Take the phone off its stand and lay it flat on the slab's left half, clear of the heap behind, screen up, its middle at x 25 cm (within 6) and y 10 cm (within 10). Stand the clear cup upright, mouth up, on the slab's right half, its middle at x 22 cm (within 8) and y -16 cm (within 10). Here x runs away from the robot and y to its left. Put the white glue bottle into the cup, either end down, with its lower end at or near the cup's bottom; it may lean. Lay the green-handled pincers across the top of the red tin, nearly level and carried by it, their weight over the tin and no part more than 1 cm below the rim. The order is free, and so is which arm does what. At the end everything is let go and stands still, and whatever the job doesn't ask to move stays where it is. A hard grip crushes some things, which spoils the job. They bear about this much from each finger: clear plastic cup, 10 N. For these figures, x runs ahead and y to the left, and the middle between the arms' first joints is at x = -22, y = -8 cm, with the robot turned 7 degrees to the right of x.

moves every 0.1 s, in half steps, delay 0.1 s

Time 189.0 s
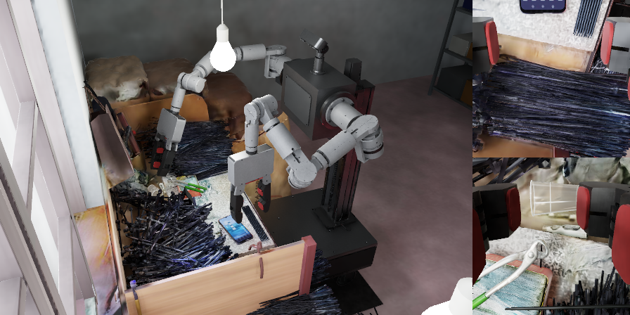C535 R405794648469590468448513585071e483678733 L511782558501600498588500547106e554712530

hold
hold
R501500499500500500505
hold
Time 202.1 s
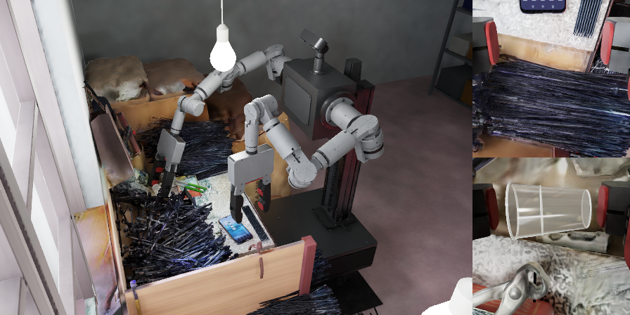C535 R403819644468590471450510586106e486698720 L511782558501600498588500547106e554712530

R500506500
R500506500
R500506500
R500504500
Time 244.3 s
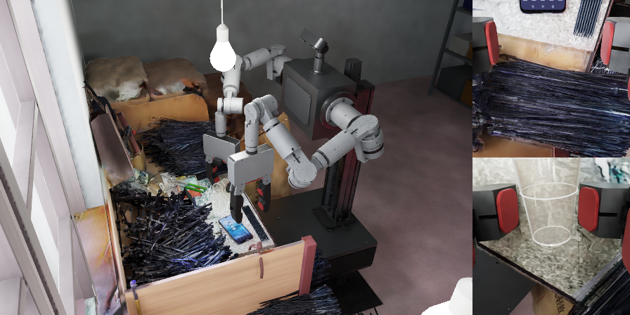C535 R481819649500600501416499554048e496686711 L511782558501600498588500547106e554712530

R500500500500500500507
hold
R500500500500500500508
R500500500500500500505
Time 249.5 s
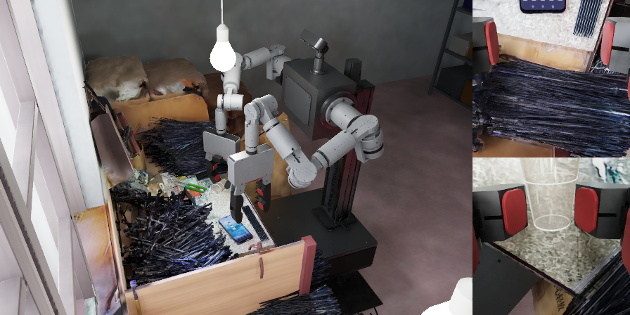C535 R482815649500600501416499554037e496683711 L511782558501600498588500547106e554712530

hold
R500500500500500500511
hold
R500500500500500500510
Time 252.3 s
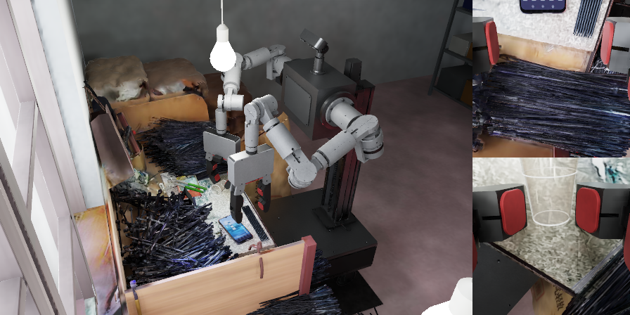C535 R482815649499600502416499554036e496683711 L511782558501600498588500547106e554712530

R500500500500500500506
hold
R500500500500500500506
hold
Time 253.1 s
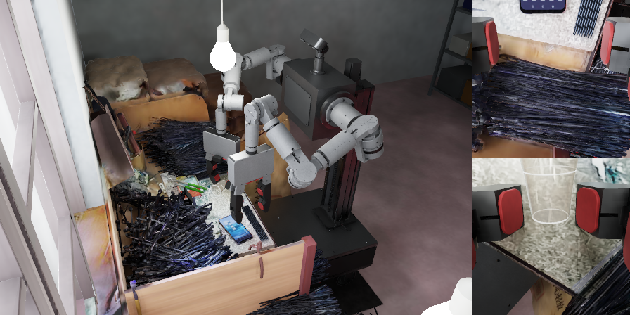C535 R482815649499600502416499554037e496683711 L511782558501600498588500547106e554712530

R500500500500500500507
hold
R500500500500500500508
hold
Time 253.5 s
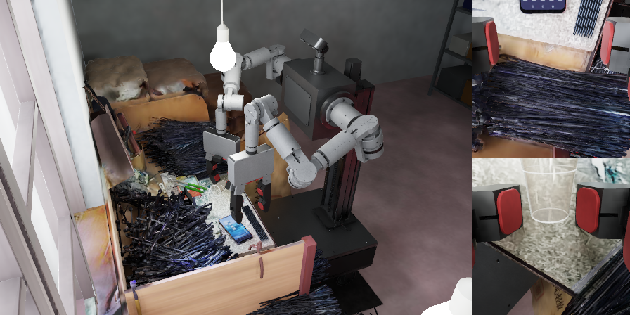C535 R481815649499600502416499554037e496683711 L511782558501600498588500547106e554712530

R500500500500500500509
hold
R500500500500500500510
hold
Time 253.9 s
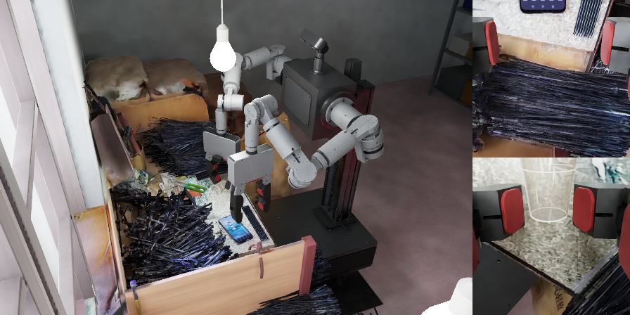C535 R481815649499600502416499554036e496683711 L511782558501600498588500547106e554712530

R500500500500500500511
R500500500500500500505
hold
R500500500500500500506
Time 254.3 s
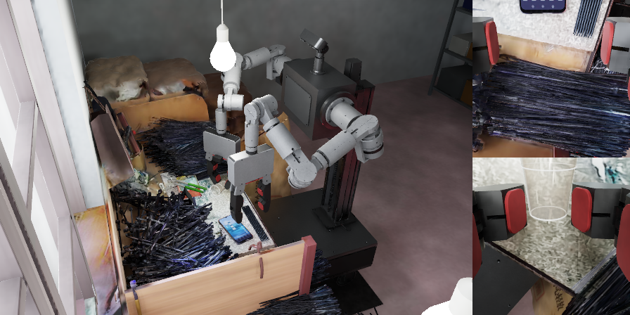C535 R481815649499600502416499554036e496683711 L511782558501600498588500547106e554712530

hold
R500500500500500500507
hold
R500500500500500500508
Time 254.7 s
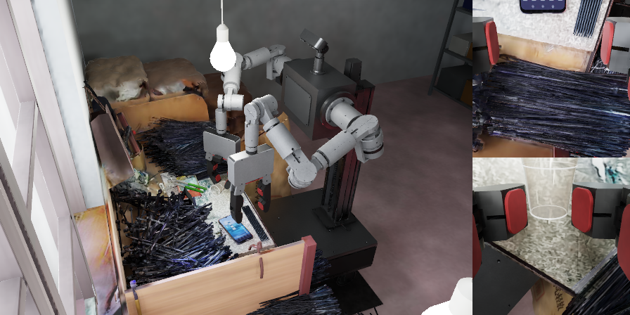C535 R481815649499600502416499554037e496683711 L511782558501600498588500547106e554712530

hold
R500500500500500500511
hold
R500500500500500500509
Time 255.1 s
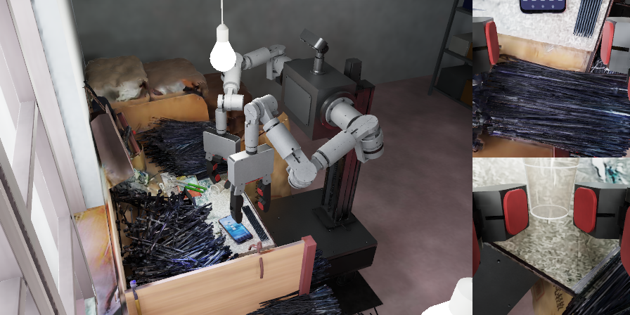C535 R482815649499600502416499554035e496683711 L511782558501600498588500547106e554712530

R500500500500500500506
hold
R500500500500500500507
hold
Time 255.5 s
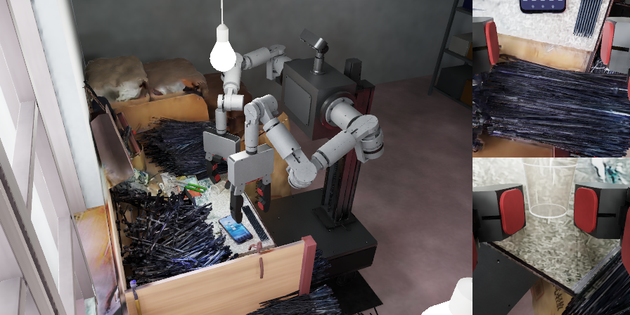C535 R481815649499600502416499554036e496683711 L511782558501600498588500547106e554712530

R500500500500500500540
R500500500500500500540
R500500500500500500540
R500500500500500500531
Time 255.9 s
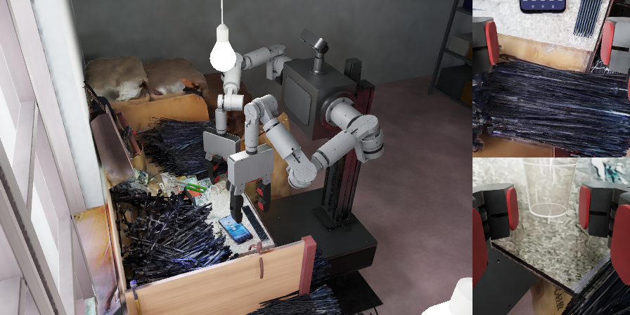C535 R481815649499600502416499554085e496683711 L511782558501600498588500547106e554712530

R500500500500500500511
hold
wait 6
R491500486499504501500
R482500476495506503500
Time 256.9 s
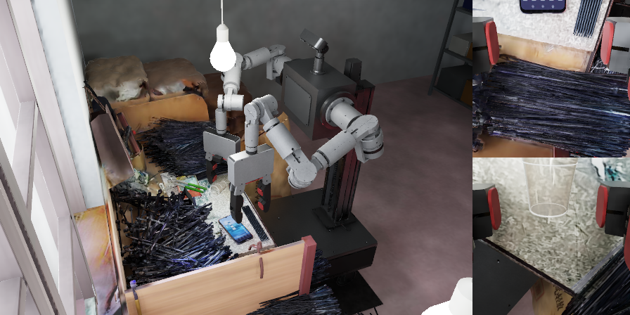C535 R481816649500600502416499555106e497684711 L511782558501600498588500547106e554712530

R480504474493506505495
R477506472495506503495
R483510480499504501491
R489514488499500501491
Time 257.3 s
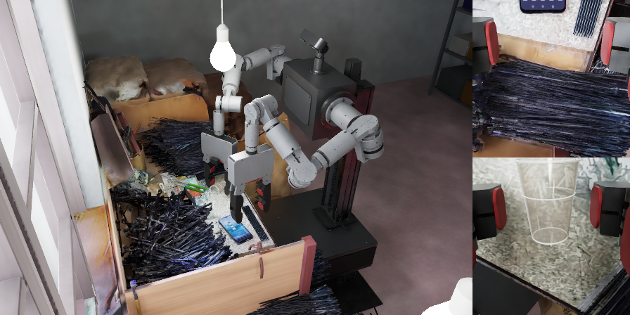C535 R476816643497600498419499559087e497685709 L511782558501600498588500547106e554712530

R494510495500498500491
R499504499500500500491
R501504501500500500491
R500502500500500500491
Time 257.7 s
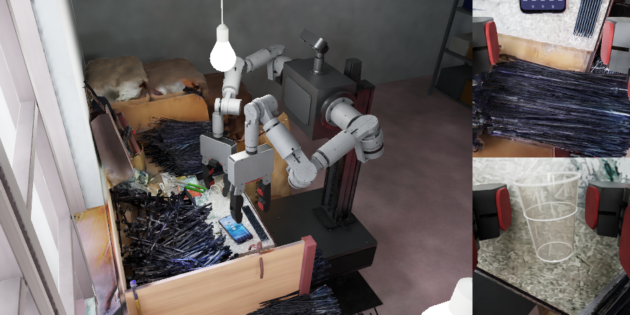C535 R476818642497600497419499558071e498688708 L511782558501600498588500547106e554712530

R501500499500500500493
R500500500500500500491
R499500501500500500509
R500500500500500500492
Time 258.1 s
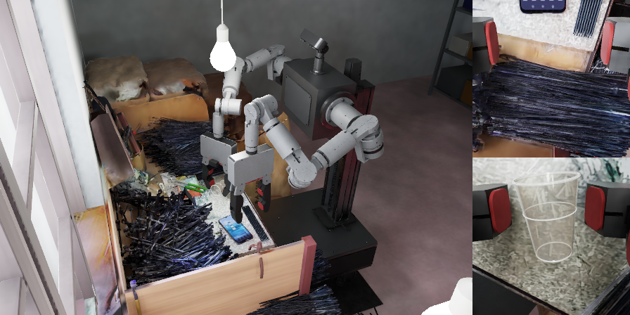C535 R476818642497600497419499558059e498688708 L511782558501600498588500547106e554712530

R500500500500500500505
hold
R500500500500500500505
hold
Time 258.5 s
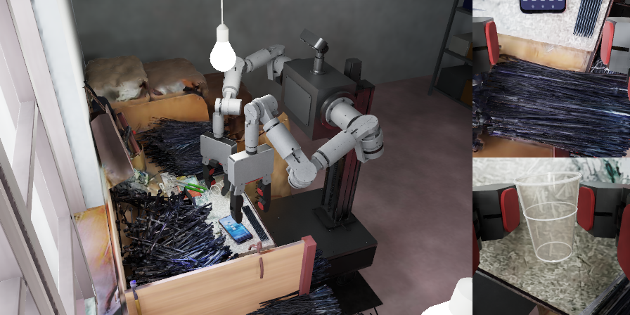C535 R476818642497600497419499558054e498688708 L511782558501600498588500547106e554712530

hold
R500500500500500500507
hold
R500500500500500500506
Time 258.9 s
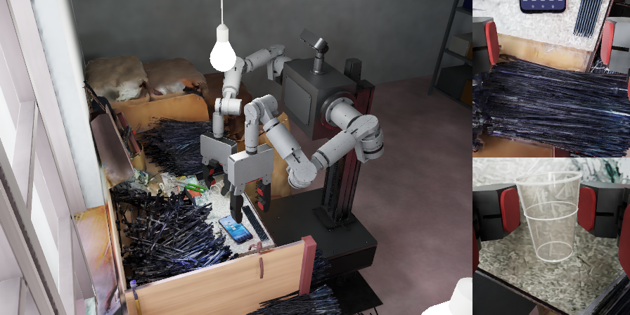C535 R476818642497600497419499558056e498688708 L511782558501600498588500547106e554712530

hold
R500500500500500500506
hold
hold
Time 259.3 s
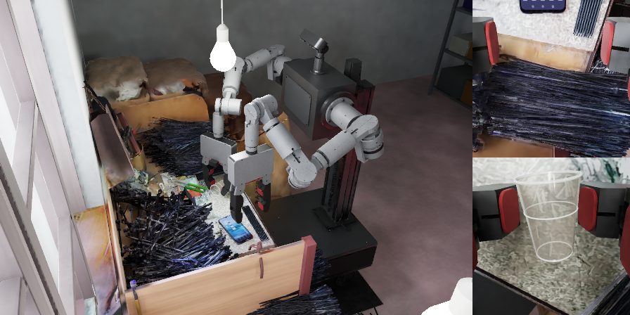C535 R476818642497600497419499558054e498688708 L511782558501600498588500547106e554712530

R500500500500500500507
hold
R500500500500500500505
hold
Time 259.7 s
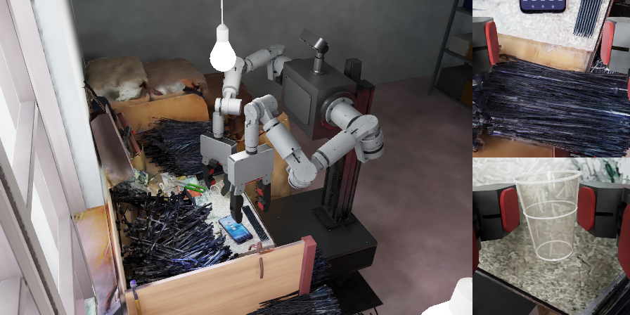C535 R476818642497600497419499558055e498687708 L511782558501600498588500547106e554712530

hold
hold
hold
hold
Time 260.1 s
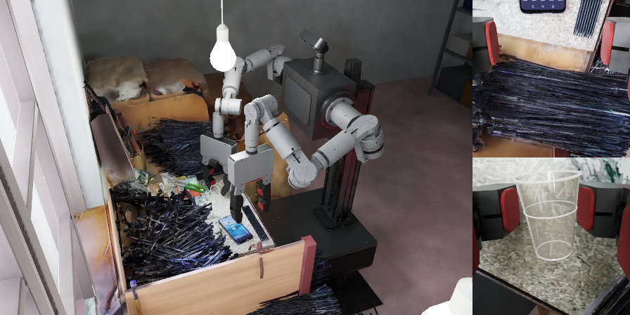C535 R476818642497600497419499558055e498687708 L511782558501600498588500547106e554712530

hold
R500500500500500500507
hold
R500500500500500500505
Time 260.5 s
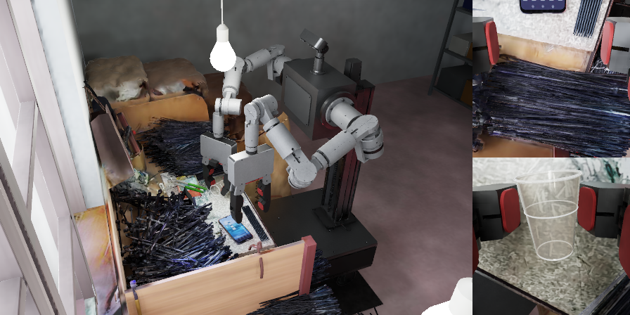C535 R476818642497600497419499558055e498687708 L511782558501600498588500547106e554712530

hold
hold
R500500500500500500506
hold
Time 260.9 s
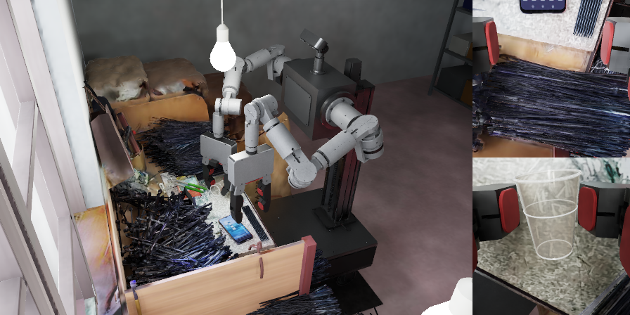C535 R476818642497600497419499558054e498687708 L511782558501600498588500547106e554712530

R500500500500500500506
hold
R500500500500500500506
R500500500500500500505
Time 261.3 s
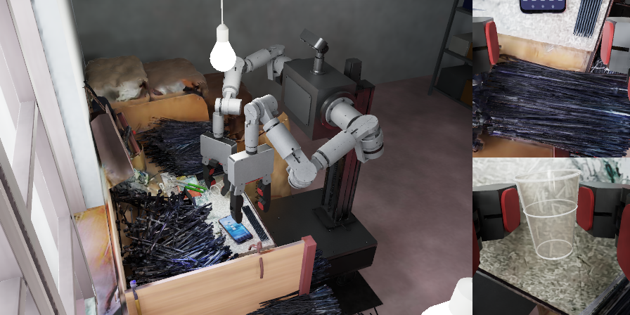C535 R476818642497600497419499558054e498687708 L511782558501600498588500547106e554712530

hold
R500500500500500500505
hold
R500500500500500500506
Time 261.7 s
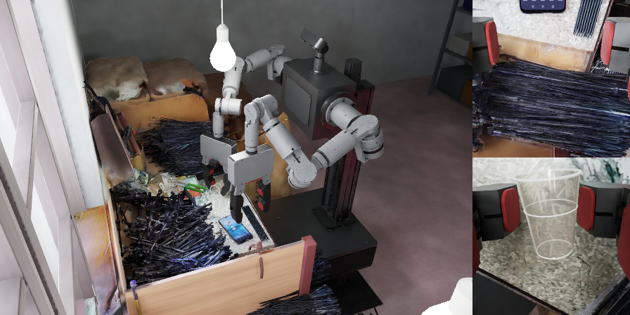C535 R476818642497600497419499558056e498687708 L511782558501600498588500547106e554712530

hold
R500500500500500500505
R500488500
R500476500
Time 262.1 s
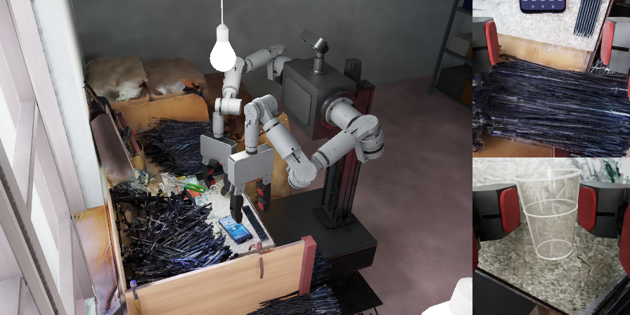C535 R476818642497600497419499558055e498687708 L511782558501600498588500547106e554712530

R499464501500500500505
R500458500
R500466500500500500507
R500474500
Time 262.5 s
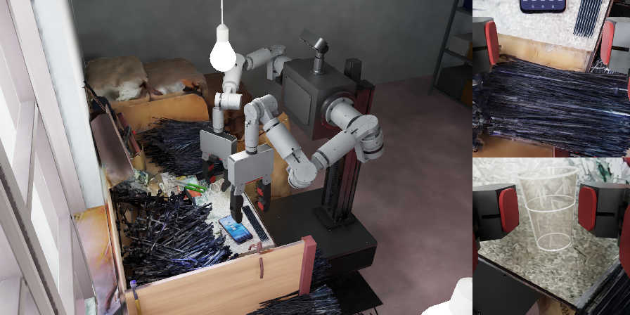C535 R476811642497600497419499558056e499684708 L511782558501600498588500547106e554712530

R500488500
R500496500500500500507
hold
hold
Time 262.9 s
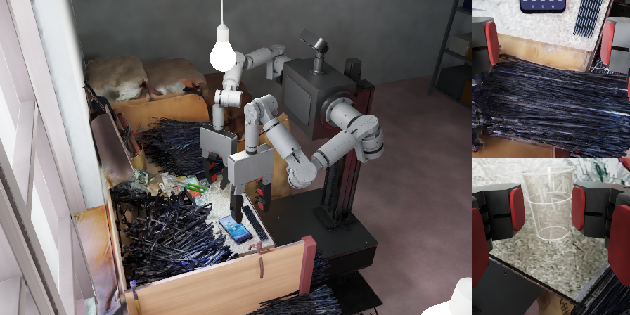C535 R476809642497600497419499558052e499682708 L511782558501600498588500547106e554712530

R500500500500500500505
R500500500500500500506
hold
hold
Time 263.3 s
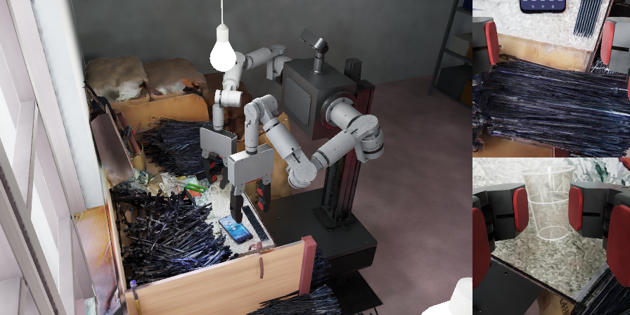C535 R476809642497600497419499558049e499682708 L511782558501600498588500547106e554712530

R500500500500500500506
hold
hold
R500500500500500500510
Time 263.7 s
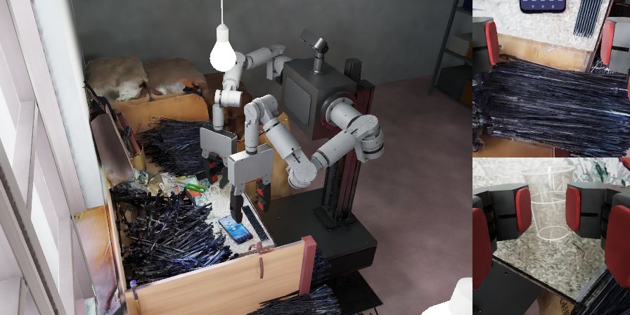C535 R476809642497600497419499558051e499682708 L511782558501600498588500547106e554712530

hold
hold
R500500500500500500506
hold
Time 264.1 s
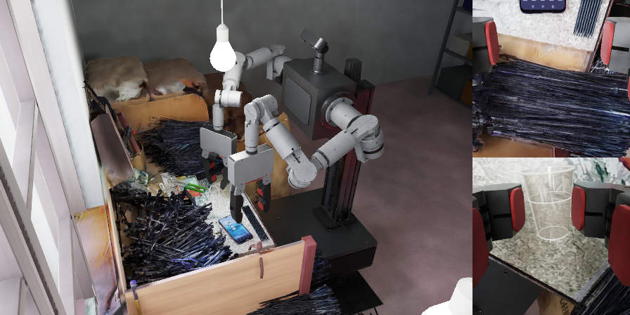C535 R476809642497600497419499558057e499682708 L511782558501600498588500547106e554712530

hold
R500500500500500500506
hold
hold
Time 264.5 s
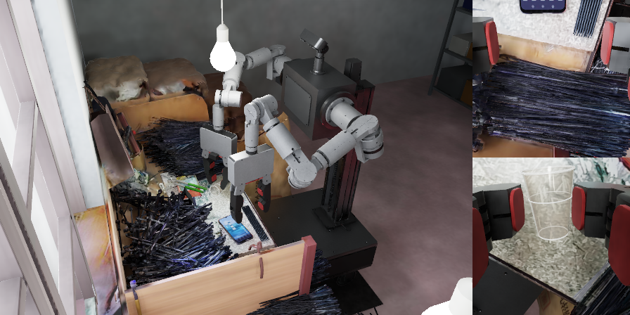C535 R476809642497600497419499558054e499682708 L511782558501600498588500547106e554712530

hold
R500500500500500500507
hold
hold
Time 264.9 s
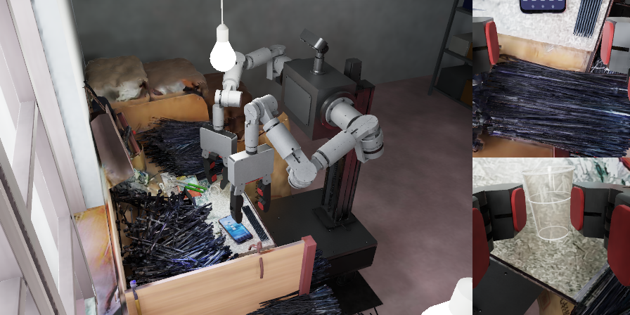C535 R476809642497600497419499558050e499682708 L511782558501600498588500547106e554712530

R500500500500500500508
hold
hold
R500500500500500500510
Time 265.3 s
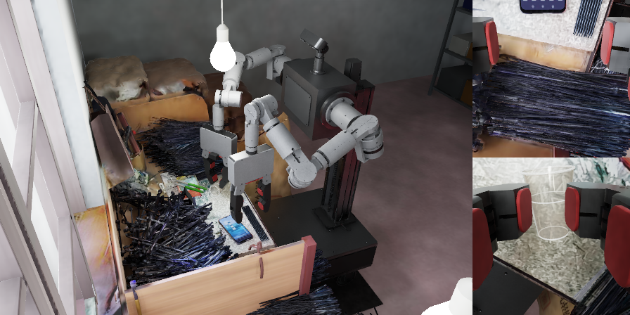C535 R476809642497600497419499558050e499682708 L511782558501600498588500547106e554712530

hold
hold
R499500499500500500506
hold
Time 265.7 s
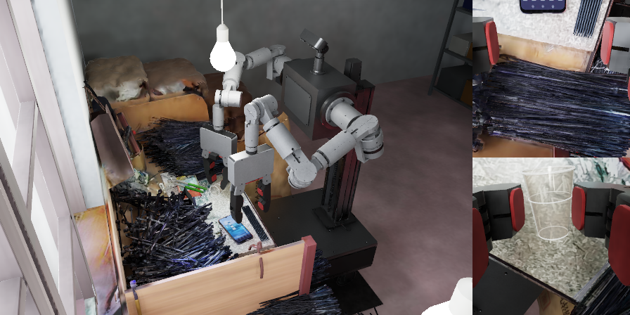C535 R476808642497600497419499559057e499682708 L511782558501600498588500547106e554712530

hold
R499500501500500500505
R499500501500500500505
hold
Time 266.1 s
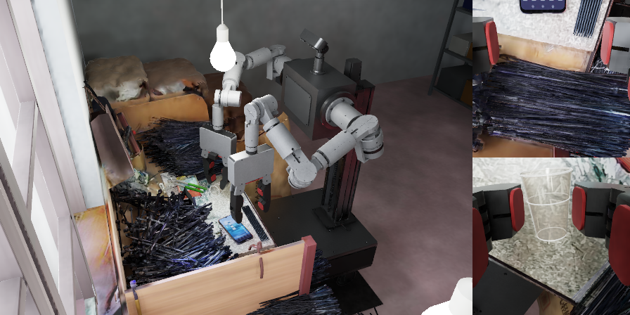C535 R476808642497600497419499559054e499682708 L511782558501600498588500547106e554712530

hold
R500500500500500500506
hold
hold
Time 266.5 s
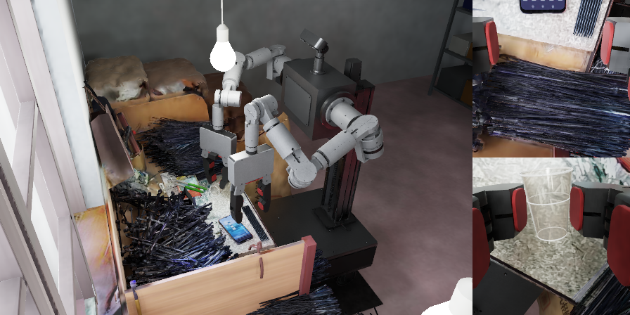C535 R476808642497600497419499559049e499682708 L511782558501600498588500547106e554712530

R500500500500500500511
hold
hold
R500500500500500500510
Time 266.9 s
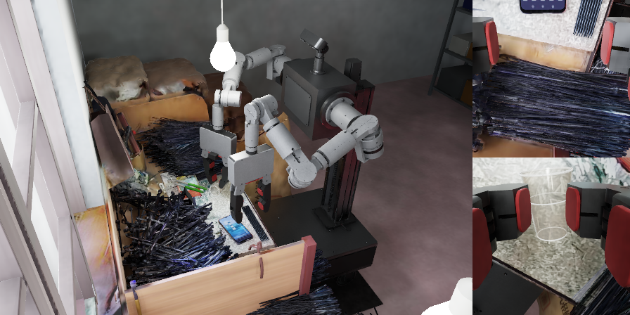C535 R476808642497600497419499559051e499682708 L511782558501600498588500547106e554712530

hold
hold
R500500500500500500509
hold
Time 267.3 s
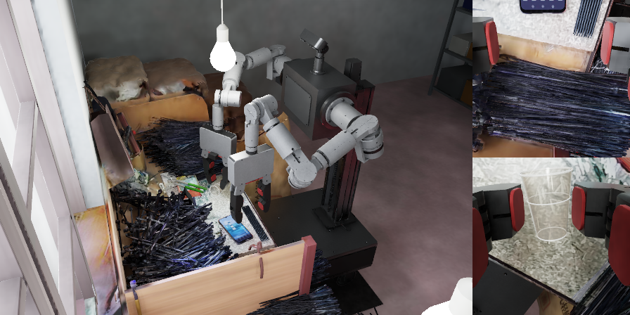C535 R476808642497600497419499559057e499682708 L511782558501600498588500547106e554712530

hold
R500500500500500500506
hold
hold
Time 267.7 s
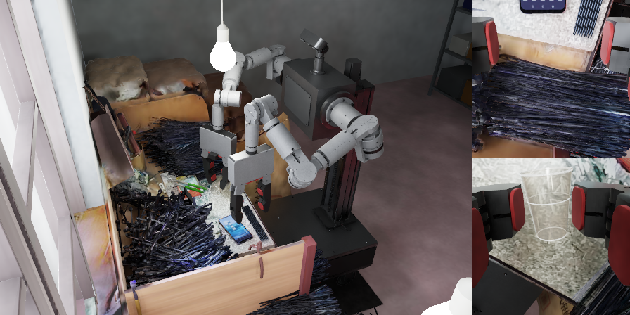C535 R476808642497600497419499559052e499682708 L511782558501600498588500547106e554712530

R500500500500500500506
hold
hold
hold
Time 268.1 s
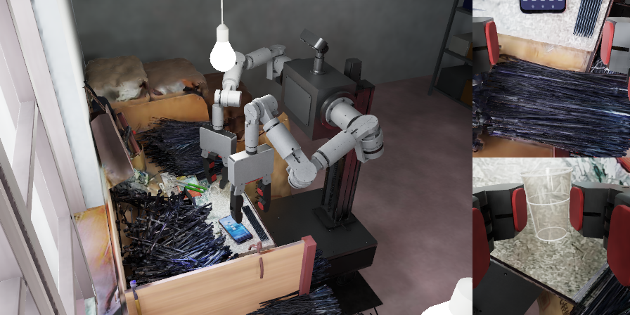C535 R476808642497600497419499559049e499682708 L511782558501600498588500547106e554712530

R500500500500500500508
hold
hold
R500500500500500500507
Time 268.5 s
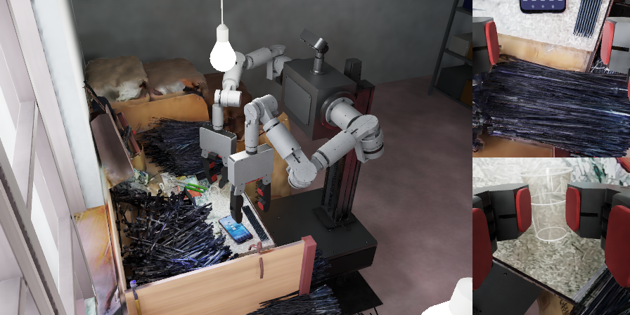C535 R476808642497600497419499559050e499682708 L511782558501600498588500547106e554712530

hold
hold
R500500500500500500506
R500500500500500500505
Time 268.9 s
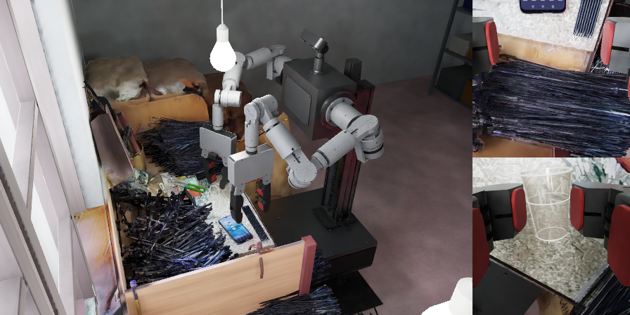C535 R476808642497600497419499559056e499682708 L511782558501600498588500547106e554712530

hold
hold
R500500500500500500505
hold
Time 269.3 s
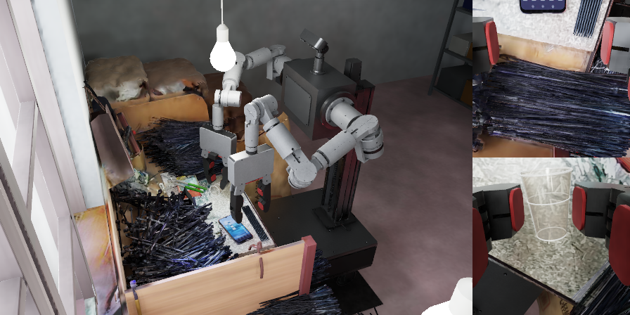C535 R476808642497600497419499559055e499682708 L511782558501600498588500547106e554712530

hold
R500500500500500500507
hold
hold
